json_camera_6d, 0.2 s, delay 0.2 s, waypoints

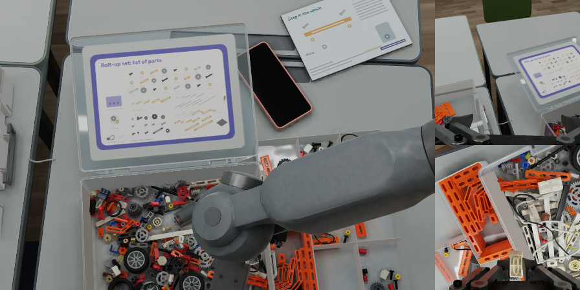R 76 129 1130, 19 12 98, -94 -26 21, 15. L -366 132 906, 27 -55 79, 94 32 -10, 101. Camera 1223, 0 -32 -95
{"right": {"position": [0.076, 0.129, 1.130], "rotation": [-0.283, 0.957, -0.062, -0.941, -0.265, 0.211], "gripper": 0.015}, "left": {"position": [-0.366, 0.132, 0.906], "rotation": [0.199, -0.773, -0.603, 0.943, 0.319, -0.098], "gripper": 0.101}}

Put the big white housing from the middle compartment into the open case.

{"right": {"position": [0.029, 0.132, 1.137], "rotation": [-0.282, 0.957, -0.067, -0.947, -0.266, 0.178], "gripper": 0.000}, "left": {"position": [-0.366, 0.132, 0.906], "rotation": [0.199, -0.773, -0.603, 0.943, 0.319, -0.098], "gripper": 0.101}}
